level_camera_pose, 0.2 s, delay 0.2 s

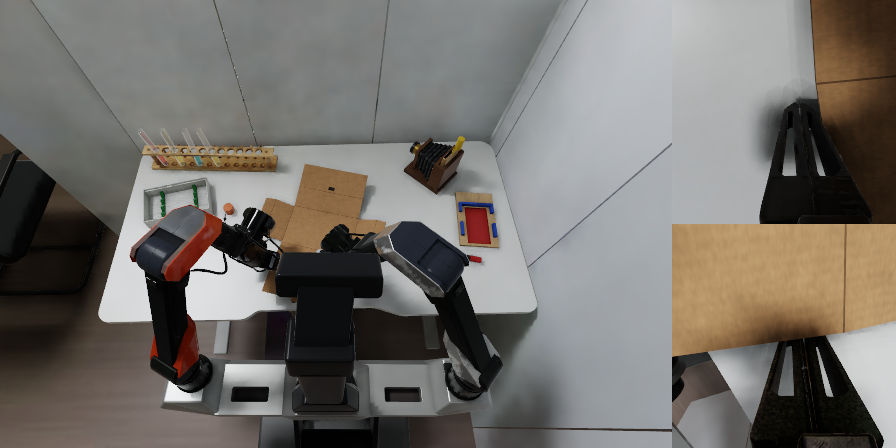R 9 962 345, -22 97 7, 31 0 95, 0. L -199 965 396, 18 97 17, 95 -13 -29, 0. Camera 986, -1 88 48, 100 1 0
R502740336478597507531500595000 L450741349518597517595487471000

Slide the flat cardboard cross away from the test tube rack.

R505740332475597506523500597000 L453740343518596521597487478000
